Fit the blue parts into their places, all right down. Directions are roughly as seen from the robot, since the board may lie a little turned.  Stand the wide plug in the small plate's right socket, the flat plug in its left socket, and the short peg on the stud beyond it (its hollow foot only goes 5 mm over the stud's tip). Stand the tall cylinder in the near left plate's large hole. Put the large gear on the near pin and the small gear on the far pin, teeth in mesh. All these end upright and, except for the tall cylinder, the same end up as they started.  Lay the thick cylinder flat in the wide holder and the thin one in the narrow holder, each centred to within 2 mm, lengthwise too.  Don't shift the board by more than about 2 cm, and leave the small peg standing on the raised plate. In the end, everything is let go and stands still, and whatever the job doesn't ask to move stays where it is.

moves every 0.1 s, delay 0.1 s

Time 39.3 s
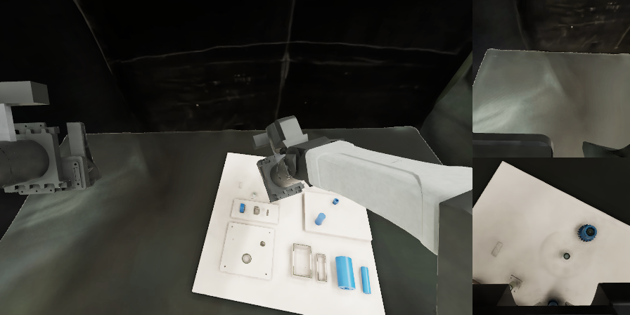C551 R524634325485590541594500533029 L426584310494569572600502507074

R500500500500500500472
R500500500500500500486
R500500500500500500490
R500493501502500501490
R499486503504500501490
R492477503506499502490
R486468503508497503490
R477468503512494505490
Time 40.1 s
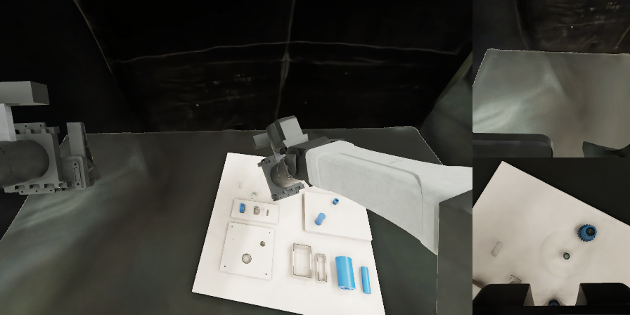C551 R524633325485590541594500533011 L426584310494569572600502507074

R471468504514493506490
R469473504515492506490
R474481502513493505490
R480488501511495505490
R484489501509496504490
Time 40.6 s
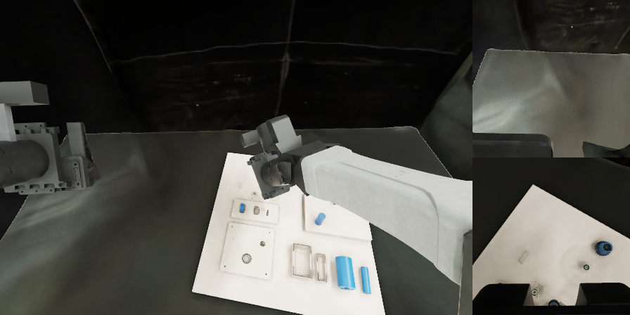C551 R516630325478584549592500540011 L426584310494569572600502507074

R484487502509496504490
R483486503509496504490
R484487502509496504490
R485488501508497504490
R487488500507497504490
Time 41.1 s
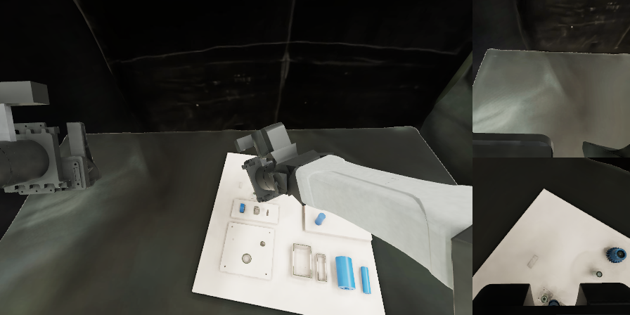C551 R513631326475582552590500543011 L426584310494569572600502507074

R489487501507498503490
R489487501506498503490
R489487500506498503490
R489487500505497503490
R489487500505497503490
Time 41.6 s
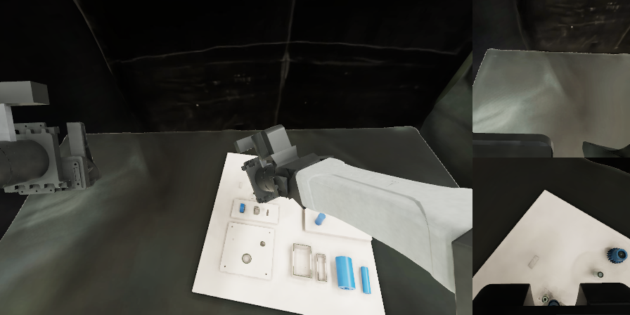C551 R512631326475581553590500543011 L426584310494569572600502507074

R490487501505498503490
R492488501504498503490
R492489502503498503490
R493491504503498503490
R494493504502499503490
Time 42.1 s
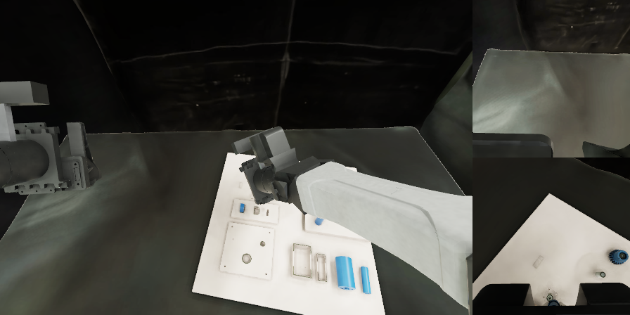C551 R509628326471578556589500546011 L426584310494569572600502507074

R502498502
R507503500498502498490
R507504499497502498490
R506503498498502498490
R506503498498502498490
R506503498498502498490
R505503498497501498490
R504503499498501498490
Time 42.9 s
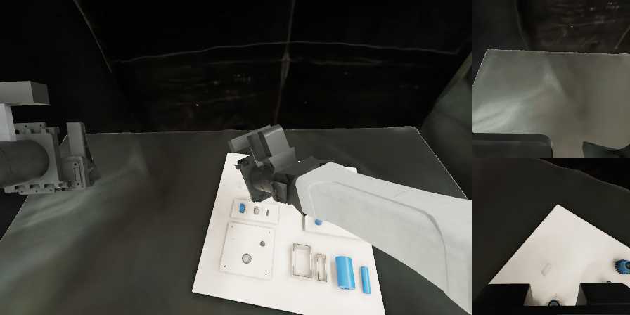C551 R508627326470577557589501547011 L426584310494569572600502507074

R504502500
R503503500
R503503499
R502503500
R501502501
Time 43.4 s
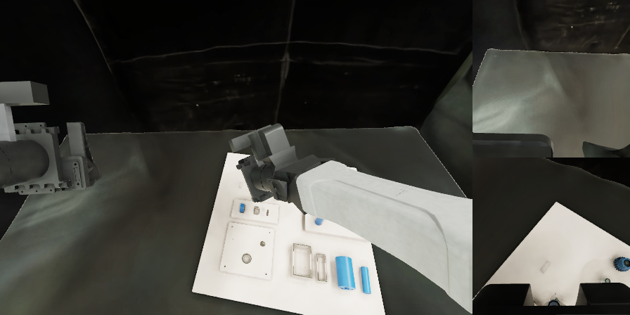C551 R509627325470577556589501546011 L426584310494569572600502507074

R501502501
R501502500
R500502500
R500502500
R501505500499500500490
R501508500498501499490
R502511499
R501510499
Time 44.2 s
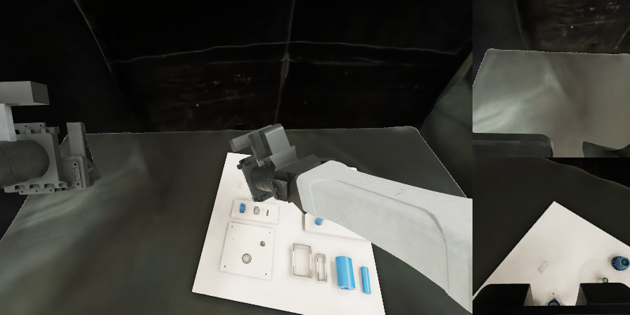C551 R510628326472578556589500545011 L426584310494569572600502507074

R501507499
R500506499
R500505499
R500505499
R500505499
R500505499
R500505499
R500503500
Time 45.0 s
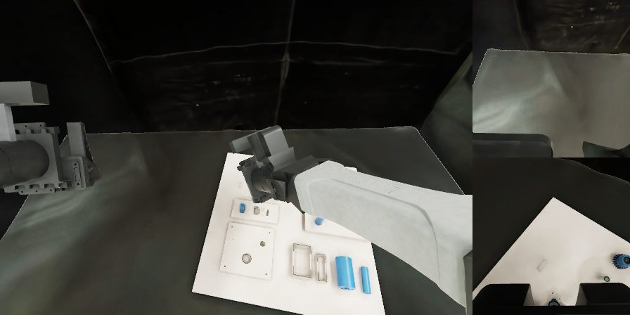C551 R510629326472579555589500545011 L426584310494569572600502507074

R500502500
hold
hold
hold
hold
hold
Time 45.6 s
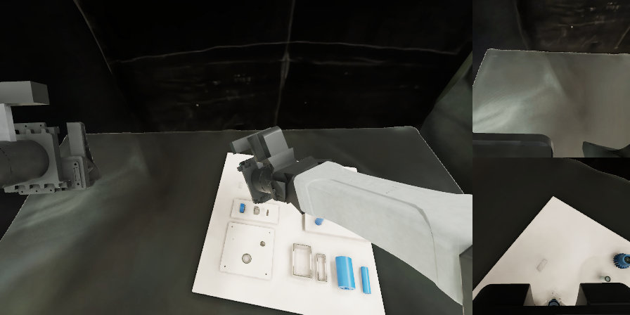C551 R510630325472579555589500545011 L426584310494569572600502507074

hold
hold
R500501501
hold
R499501502
R499501503
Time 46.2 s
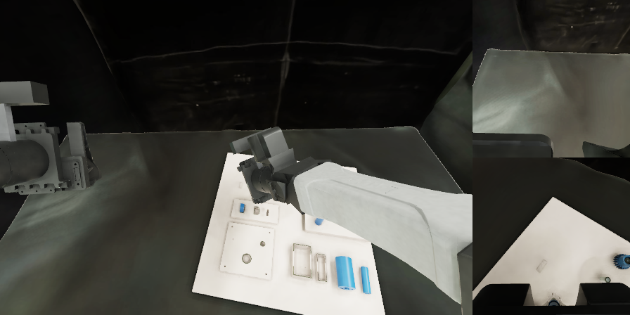C551 R510630326472578556589500545011 L426584310494569572600502507074

R499501503
R499501503
R499500502495499498490
R499500502490499496490
R499501501485500493490
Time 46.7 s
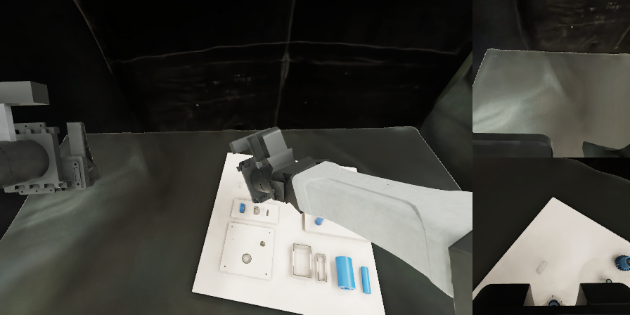C551 R509631326473580553589500545011 L426584310494569572600502507074

R500501500482499492490
R500501499487500494490
R500500499493499497490
R500500499497499499490
hold
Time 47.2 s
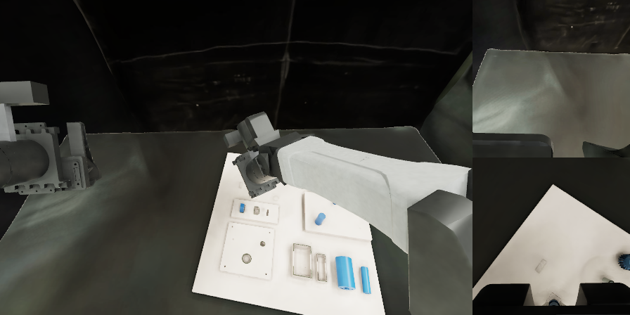C551 R509631326479588542590500545011 L426584310494569572600502507074

hold
R500500500499500500514
R500500500500500500512
R500500500501500500512
hold
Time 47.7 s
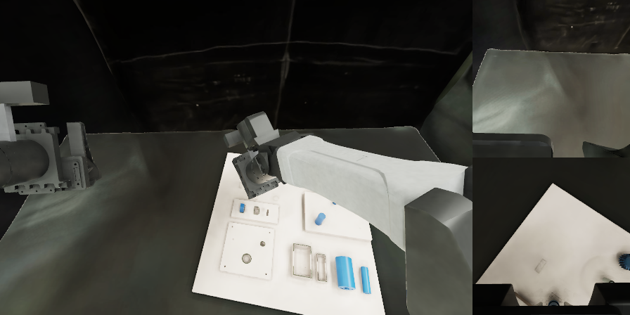C551 R510632326479589541590500544021 L426584310494569572600502507074

R499489501503500501500
R498482503505500502500
R500471503505501502500
R502460503505502502500
R518447507504506502500
R532437510504510502500
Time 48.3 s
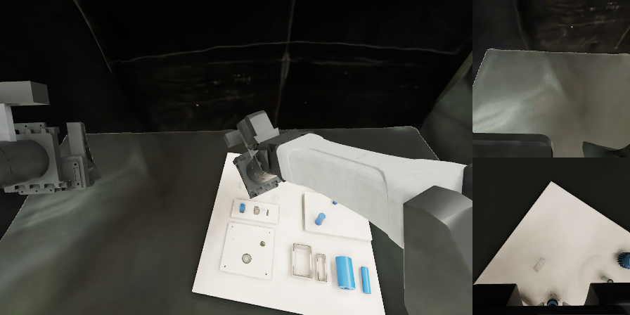C551 R511629327480589540590500543022 L426584310494569572600502507074

R544443510504514501525
R550453509504515500524
R546466503502514499513
R542476500500513499500
R542479501501513499500
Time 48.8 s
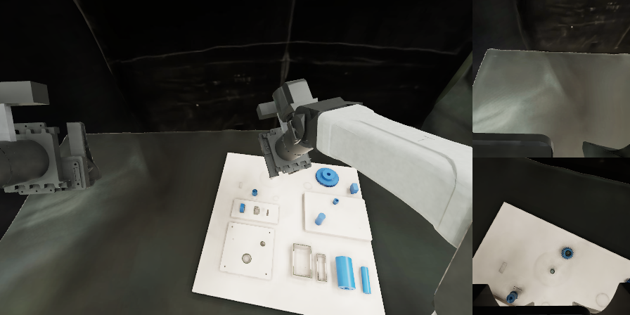C551 R528619332488590542597501526046 L426584310494569572600502507074

R541479504502514499500
R543481506503514499500
R542482508503514500500
R541485508503513500500
R538491508502511499500
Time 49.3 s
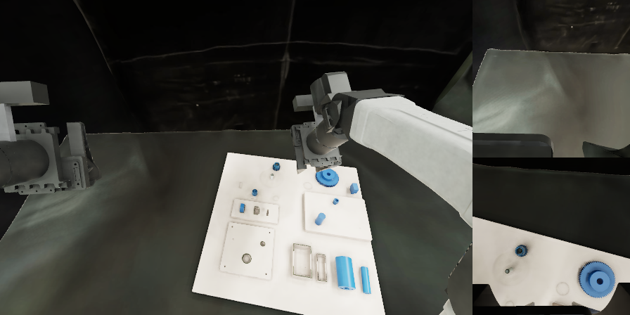C551 R547617335496590543600501507046 L426584310494569572600502507074

R532497506501509499500
R526502505500507499500
R521503504500505499500
R516500505501503499500
R510500506503502499500
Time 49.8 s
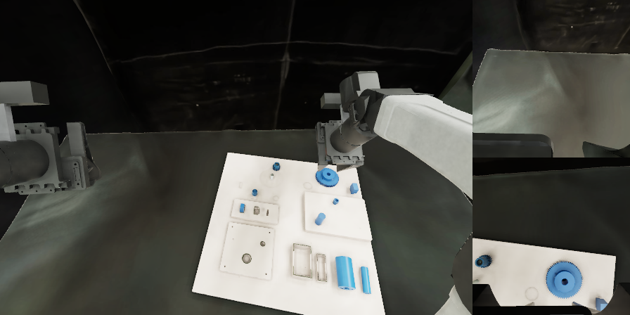C551 R558620336501591540600501495046 L426584310494569572600502507074

R506500506504500499500
R504501507504499499500
R504503507504499499500
R504506506504499499500
R503507505503498499500
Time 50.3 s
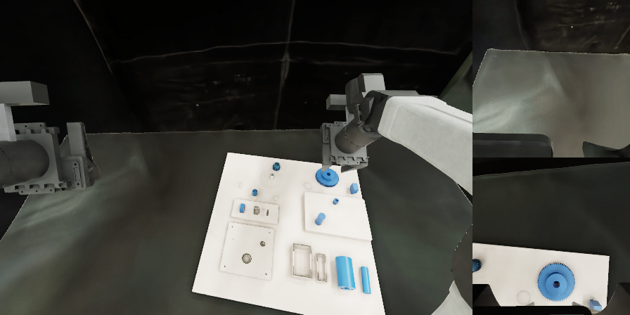C551 R560621337502591541600501493046 L426584310494569572600502507074

R503508504503498499500
R502506503503498499500
R501504503503498499500
R499502503503498499500
R499501503503498499500
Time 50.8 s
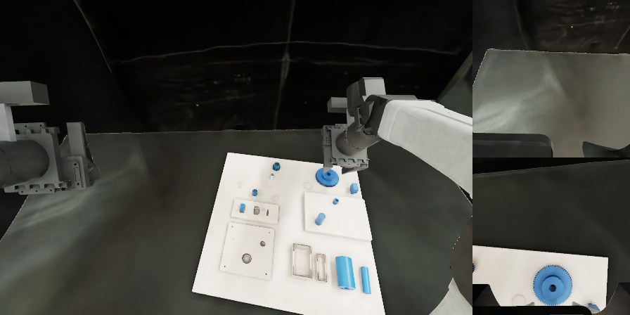C551 R562623338502591541600501493046 L426584310494569572600502507074

R499501503503498500500
R499501502503498500500
R499500502502498500500
R499498502
R499496502
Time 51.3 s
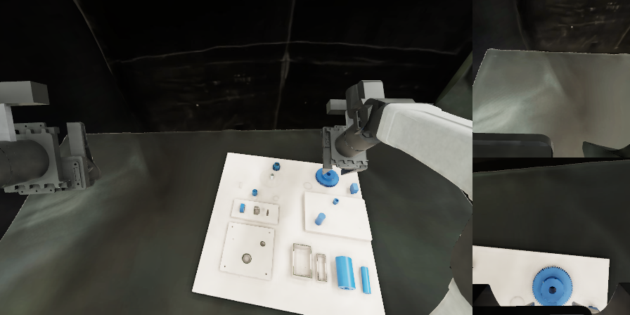C551 R562624338502591542600500494046 L426584310494569572600502507074

R499496501
R499496500
R499497499
R499497499
R499497499
R499497499
R499497499
R499497499
R499497499
R499497499
R500497499
R500497499
R500498500
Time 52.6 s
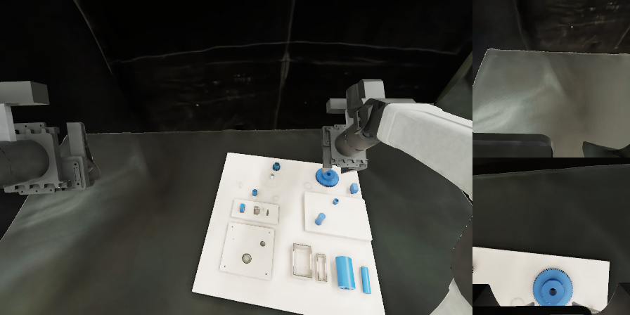C551 R562623338502590543600500495046 L426584310494569572600502507074

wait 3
R500506502
R500510505
R500514507
R500516508
R500519508
R500522507
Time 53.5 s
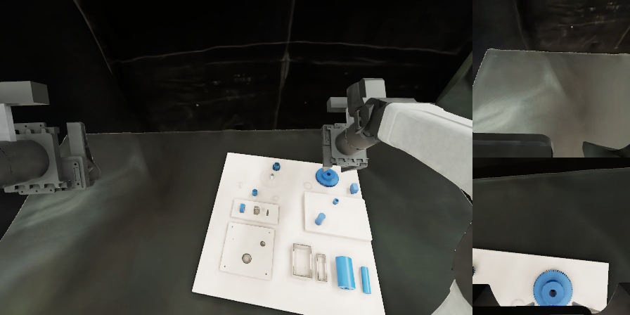C551 R562623339502589545600500495046 L426584310494569572600502507074

R500524505
R500527504
R500528504
R500526503
R500523503
